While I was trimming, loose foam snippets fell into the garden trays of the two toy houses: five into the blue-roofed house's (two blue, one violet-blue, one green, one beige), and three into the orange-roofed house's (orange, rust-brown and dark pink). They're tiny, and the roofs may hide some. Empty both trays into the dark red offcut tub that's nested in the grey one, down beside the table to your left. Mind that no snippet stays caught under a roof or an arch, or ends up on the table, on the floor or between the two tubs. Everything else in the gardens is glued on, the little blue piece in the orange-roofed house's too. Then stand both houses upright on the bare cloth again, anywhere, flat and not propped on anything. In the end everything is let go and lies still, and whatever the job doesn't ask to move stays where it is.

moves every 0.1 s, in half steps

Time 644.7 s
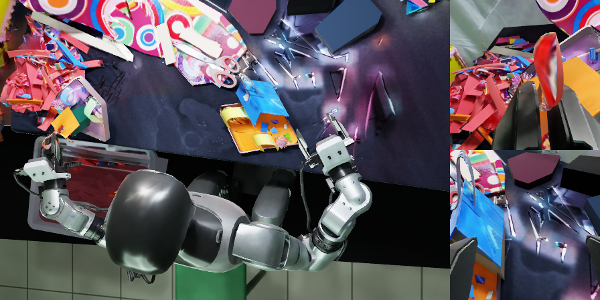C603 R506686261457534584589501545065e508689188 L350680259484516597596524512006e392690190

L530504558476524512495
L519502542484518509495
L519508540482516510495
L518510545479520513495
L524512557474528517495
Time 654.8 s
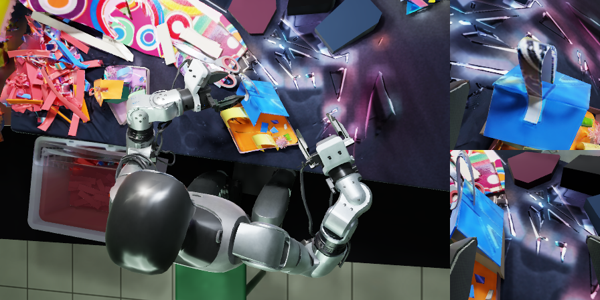C603 R507686261457534584589501545065e509687186 L464695284583548530552457426081e403691246

hold
L524514511501500502460
L544526520501498502460
L543530522499498503460
L521522512499498503460
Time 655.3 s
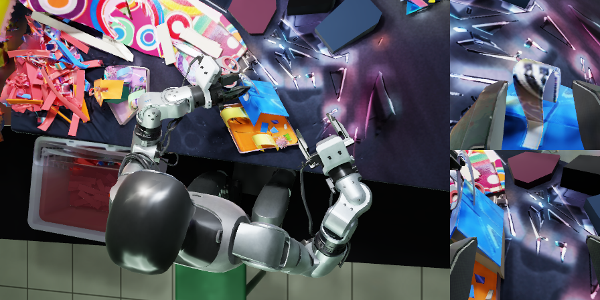C603 R507686261457534584589501545065e509687186 L469698287582548531552458426029e406691246

L506510505498498501463
L502502499499500498479
L502502499499500498485
L501502502500500500485
L500502500498500501485
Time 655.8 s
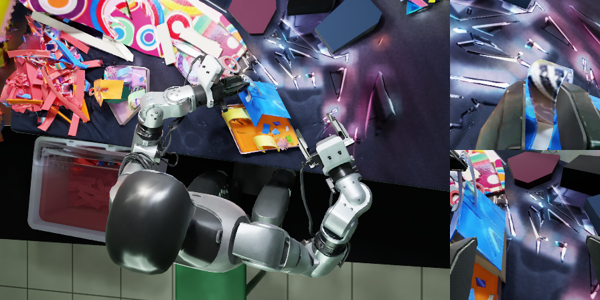C603 R507686261457534584589501545065e509687186 L470699287582548531552458426016e406691247

hold
hold
L500486500
L500472500
L502444499
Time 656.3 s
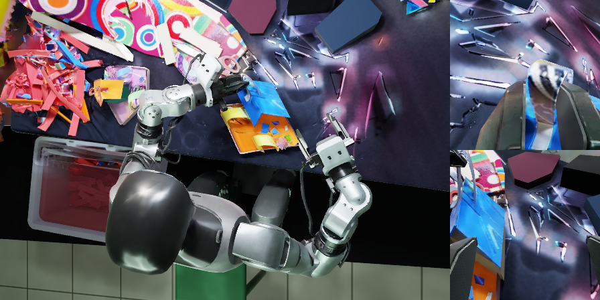C603 R507686261457534584589501545065e509687186 L470696288581549531553459426016e407690248

L501424497e507466536
L499444496e498474526
L498474494
L506494492
L503496497
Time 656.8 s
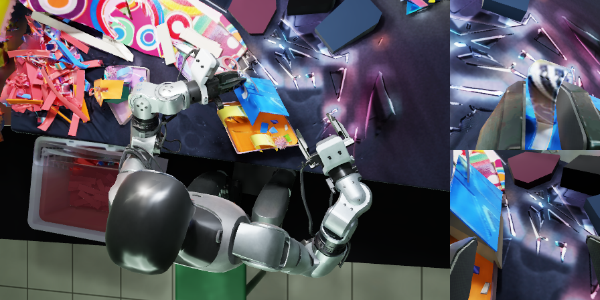C603 R507686261457534584589501545065e509687186 L470688288581549531553459426016e408686252

L503494497
L504496499
L502496499
hold
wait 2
L476492497508498493490
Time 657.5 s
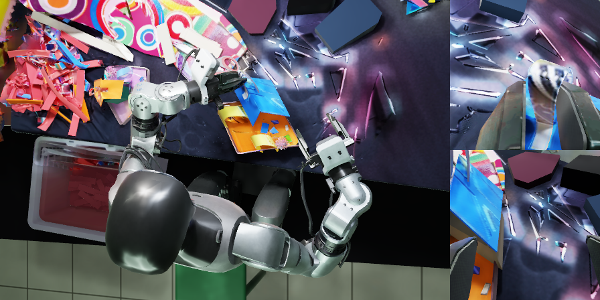C603 R507686261457534584589501545065e509687186 L470688287582548531552458426016e407687251

L450484495515498487490
L425478494524494484490
L420470493528492481490e414514447
L420468491530490480490e418510438
L421466489530490482490
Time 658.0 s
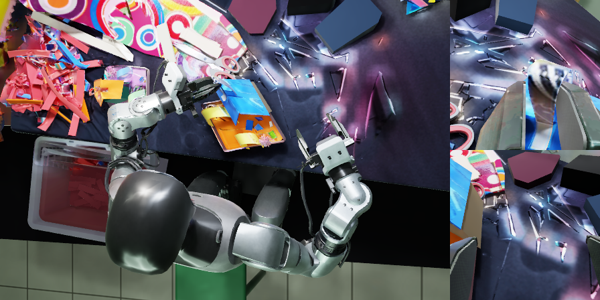C603 R507686261457534584589501545065e509687186 L454685285586533539550462422016e393690241

L424462486530488482490
L417466490529486485490
L442474495522488489490
L440476496521486493490
L431478488521484493490
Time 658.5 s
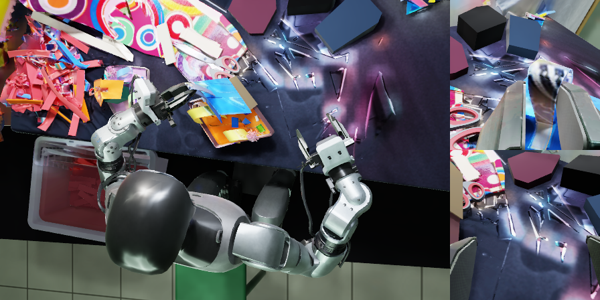C603 R507686261457534584589501545065e509687186 L441680281585517550552468421016e384692227

L416480484521480493490
L438480490518486497490
L438480490516484499490
L430486484515482500490
L416488478512478498490
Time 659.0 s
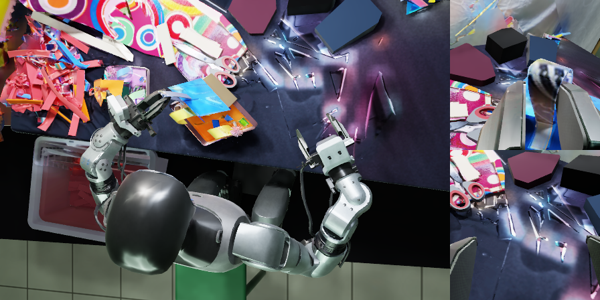C603 R507686261457534584589501545065e509687186 L426676278579507561560473425016e382691212

L439488485511484501490
L440488481509482501490
L432492475507480502490
L417494467507474502490
L441492479506482505490
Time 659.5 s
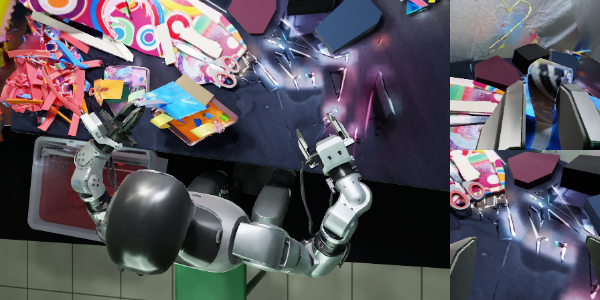C603 R507686261457534584589501545065e509687186 L412673273570500571569477432016e384690200

L440494477506480505490
L436494470503478503490
L421496460503472501490
L441496472501480504490
L442496470501478504490
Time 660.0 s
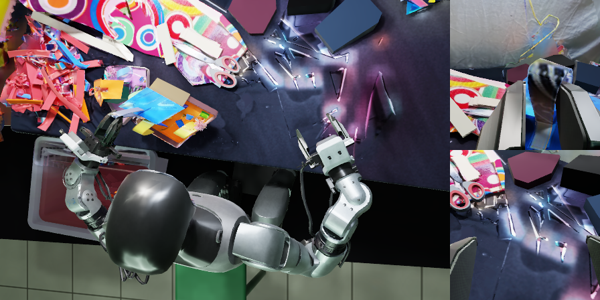C603 R507686261457534584589501545065e509687186 L400671267559497581579480442016e388688191

L436496463499476503490
L421498455499470503490
L444496467499478503490
L443496465501478504490
L437496459501476504490
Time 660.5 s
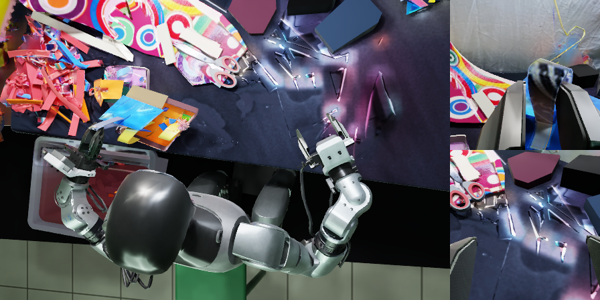C603 R507686261457534584589501545065e509687186 L388669260545493589587481455016e392687185

L422498451499468503490
L443500463497476503490
L444498463497476505490
L438496456499474504490
L423496447501468504490
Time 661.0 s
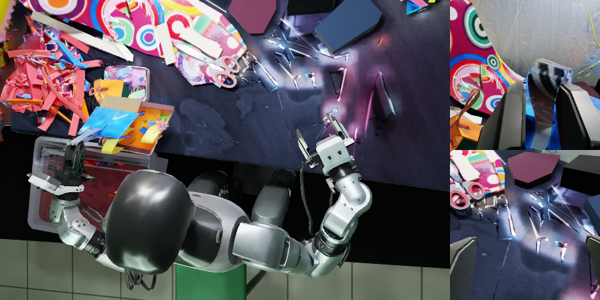C603 R507686261457534584589501545065e509687186 L375668252528490596594481471016e396685181

L446498462499478504490
L446498460500476506490
L440498454499474509490
L427498445500468508490
L425496441503466510490
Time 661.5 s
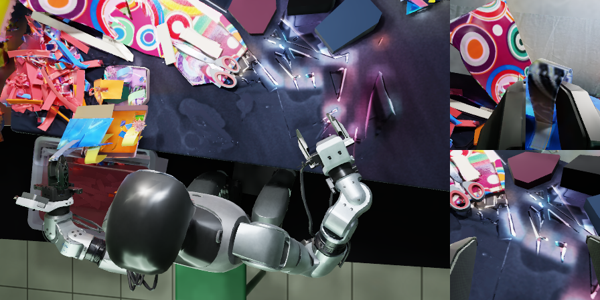C603 R507686261457534584589501545065e509687186 L363666244511485598598484487016e398685180

L424496438504464511490
L432494442504468511490
L434492441504468513490
L432492437505466515490
L439492444504470513490
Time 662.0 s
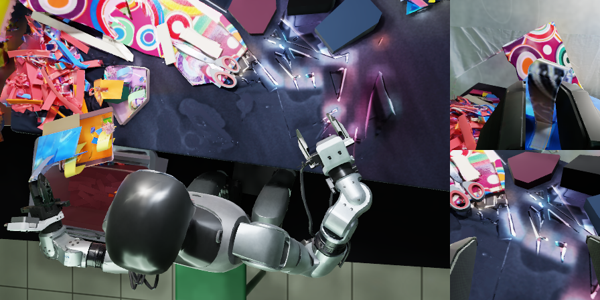C603 R507686261457534584589501545065e509687186 L349666233490476596599490508016e399686181

L438490442503468516490
L437488440504466520490
L448490447501470516490
L448490447502468518490
L444488442503466522490
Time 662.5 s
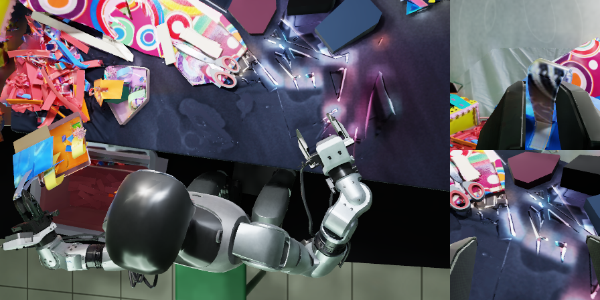C603 R507686261457534584589501545065e509687186 L338665223473466590596498528016e397688183

L439486439503460529490
L441486439501458529490
L449488445499458530490
L452486448499458532490
L459486454496458533490
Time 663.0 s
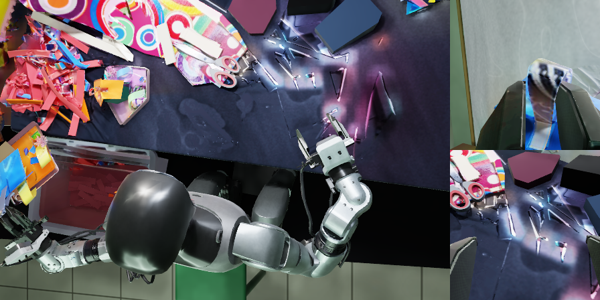C603 R507686261457534584589501545065e509687186 L326664212456453577583512555016e392690189

L464486457494460533490
L467488462489460533490
L470486465487460533490
L475488474483462533490
L480488483478462530490
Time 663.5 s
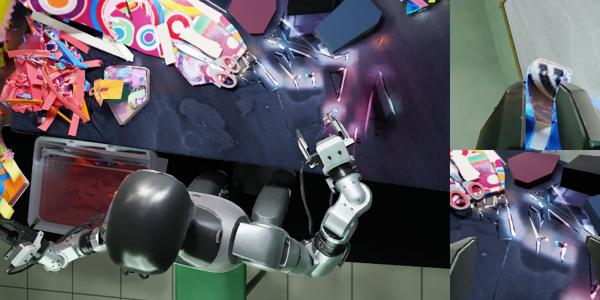C603 R507686261457534584589501545065e509687186 L320663206447444564560529575016e387690194

L484492497473462527490
L487492504470462526490
L488490516468464527490
L489490524467466527490
L491492532464468526490
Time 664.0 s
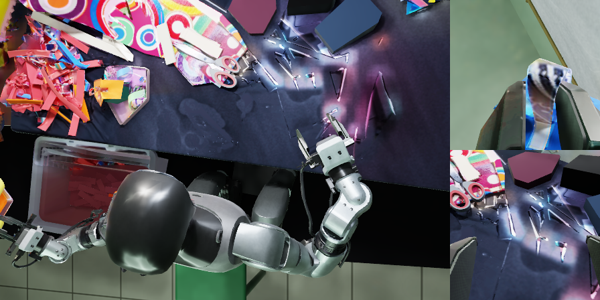C603 R507686261457534584589501545065e509687186 L317664208439445557531549581016e385690197

L492490536462468526490
L497492539462470526490
L499490538461472529490
L502488539459474530490
L502486539457476530490
